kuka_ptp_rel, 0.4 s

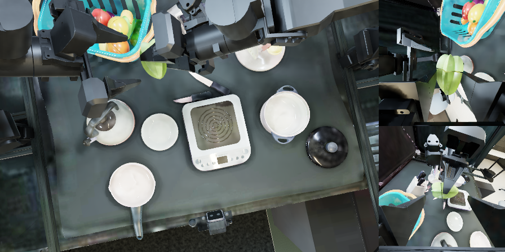R joints 22 67 63 -31 12 -5, -42 -101 259, 3 83 -55, 98 9 20, 86. L joints -13 97 75 -3 0 90, -42 -59 230, -7 -90 -42, 3 42 -91, 40. Camera 125 -28 702, -7 2 -100, 22 97 0

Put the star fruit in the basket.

R: PTP_REL {A1 -2.94, A2 2.28, A3 -0.02, A4 2.11, A5 -4.68, A6 -0.37}
R: GRIP(85.8)
L: PTP_REL {A1 0.23, A2 2.50, A3 4.78, A4 -2.24, A5 0.21, A6 0.10}
L: GRIP(35.4)
